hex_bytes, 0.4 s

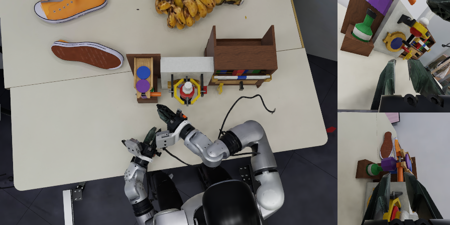R -28 896 190, -70 30 65, -1 -91 41, 23. L -39 1008 141, 44 -4 90, 71 -60 -37, 22. Camera 1106, 0 98 20, 100 0 0

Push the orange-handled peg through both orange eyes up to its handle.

8687DB76D8057FE7FFB658078028097EE8107F8B9D
